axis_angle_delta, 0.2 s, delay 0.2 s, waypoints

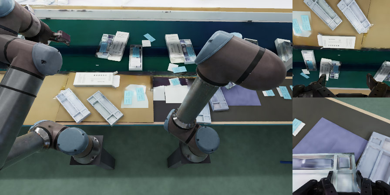R 430 -573 91, -19 -28 -94, -55 82 -14, 55. L 375 367 436, 50 0 -86, -2 100 -1, 88. Camera -175 -5 930, 49 -3 -87, -1 -100 2

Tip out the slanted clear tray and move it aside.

right position: -11.1 -4.9 2.0; rotation: 0.28 -0.71 -0.64 36.2; gripper: 1.5
